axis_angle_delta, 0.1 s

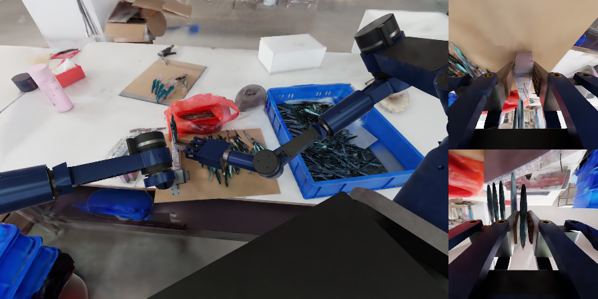R 536 -124 145, 80 58 -18, -59 81 -1, 11. L 476 -79 53, 56 -17 -81, 28 96 0, 24. Base. Head -27 48. Camera 16 -29 683, 59 -31 -74, -46 -89 0

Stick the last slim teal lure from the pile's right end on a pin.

right position: 0.3 0.4 -0.6; rotation: -0.02 -0.06 -1.00 1.5; gripper: 0.0
left position: 0.0 0.0 0.0; gripper: 1.9
head: 0.1 -0.1
